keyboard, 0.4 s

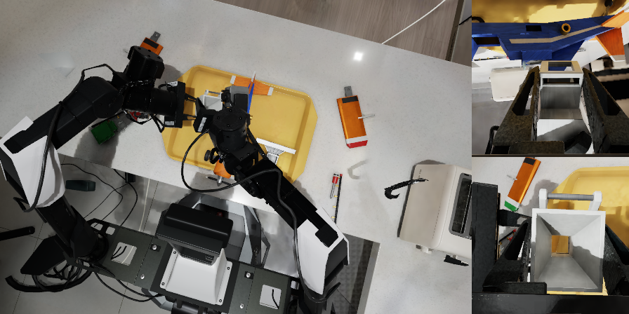R -66 626 178, -35 55 75, 85 53 0, 50. L -96 662 174, 69 72 3, 9 -12 99, 33. Camera 810, -1 100 9, 100 1 0

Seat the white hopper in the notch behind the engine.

R> a1 f1 x42 L> a32 r35 s2 z12
